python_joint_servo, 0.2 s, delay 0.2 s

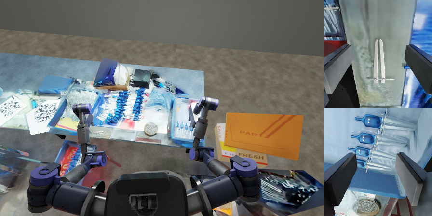R joints 136 -97 -63 -93 -23 131 71, 495 -305 154, 2 8 -100, -100 -7 -2, 43. L joints 48 94 -109 -81 15 120 -75, 523 476 52, 0 0 -100, 98 -18 0, 59. Camera -88 -45 1320, 53 -4 -85, -4 -100 2
right.servo_j([2.366, -1.700, -1.103, -1.629, -0.400, 2.279, 1.243])
right.gripper.move(0.043)
left.servo_j([0.831, 1.633, -1.902, -1.409, 0.261, 2.094, -1.315])
left.gripper.move(0.059)

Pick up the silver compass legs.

right.servo_j([2.406, -1.765, -1.090, -1.572, -0.456, 2.225, 1.527])
right.gripper.move(0.042)
left.servo_j([0.835, 1.638, -1.903, -1.384, 0.272, 2.065, -1.328])
left.gripper.move(0.060)
